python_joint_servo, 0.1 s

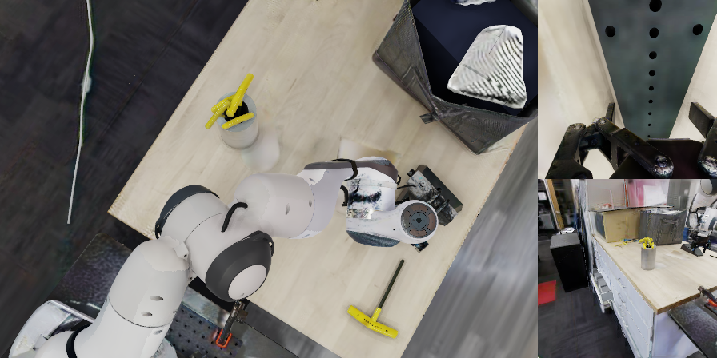R joints 1 59 -34 -95 56 145 134, 594 -353 11, 14 -5 -99, -34 -94 0, 88. Camera 280 -167 1435, 17 11 -98, 52 -86 -1
arm.servo_j([0.013, 1.025, -0.594, -1.661, 0.972, 2.523, 2.339])
arm.gripper.move(0.088)

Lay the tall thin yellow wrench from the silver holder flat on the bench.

arm.servo_j([0.073, 0.879, -0.632, -1.799, 0.915, 2.526, 2.290])
